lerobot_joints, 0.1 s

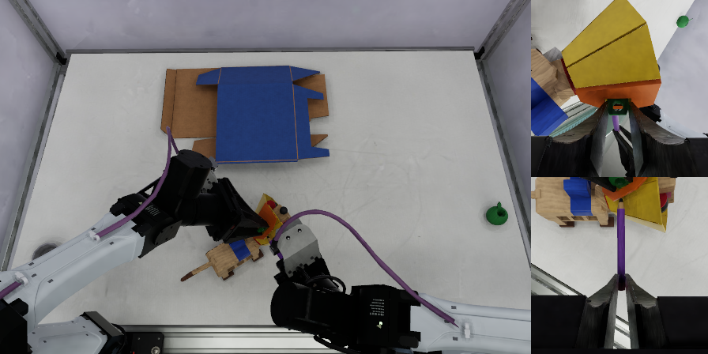R joints 81 67 46 -32 36 36, 126 -43 141, 66 39 -64, 53 -85 2, 7. L joints -36 79 45 -13 26 -74, 217 21 132, 23 -71 -67, 38 -57 73, 21. Camera -25 -3 869, 42 1 -91, 0 -100 -1
{"right_j1.pos": 80.6, "right_j2.pos": 67.1, "right_j3.pos": 46.1, "right_j4.pos": -31.6, "right_j5.pos": 35.9, "right_j6.pos": 35.9, "right_grip.pos": 8, "left_j1.pos": -35.8, "left_j2.pos": 79.5, "left_j3.pos": 45.0, "left_j4.pos": -13.3, "left_j5.pos": 26.0, "left_j6.pos": -74.4, "left_grip.pos": 24}

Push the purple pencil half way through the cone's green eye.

{"right_j1.pos": 80.3, "right_j2.pos": 65.9, "right_j3.pos": 46.6, "right_j4.pos": -29.3, "right_j5.pos": 35.9, "right_j6.pos": 35.5, "right_grip.pos": 0, "left_j1.pos": -35.8, "left_j2.pos": 79.5, "left_j3.pos": 45.0, "left_j4.pos": -13.3, "left_j5.pos": 26.0, "left_j6.pos": -74.4, "left_grip.pos": 16}
